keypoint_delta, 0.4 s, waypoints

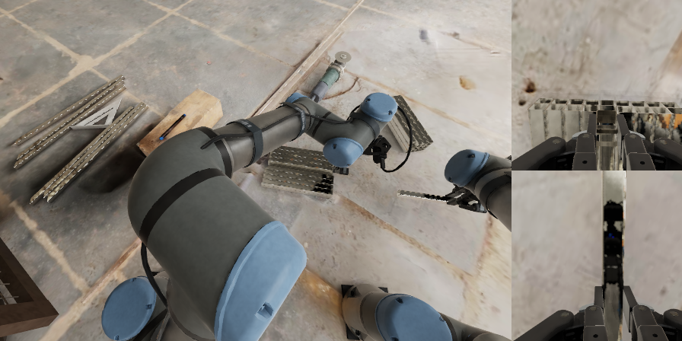R 606 647 216, 3 100 -1, -19 0 -98, 19. L 275 680 350, 0 100 0, -20 0 -98, 19. Camera 754, -2 89 45, 100 3 0

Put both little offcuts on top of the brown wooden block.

R500500500497500486503500515 L363471576504500516498500486
